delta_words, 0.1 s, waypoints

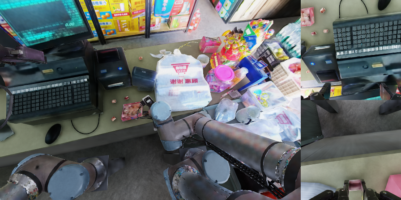R 54 734 228, -3 96 27, -100 0 -9, 23. L -368 328 270, -5 86 51, -100 -1 -9, 87. Camera 766, 4 92 40, 100 -5 0

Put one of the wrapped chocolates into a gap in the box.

R left 23 up 70 away 5 tipaway 0 close 22
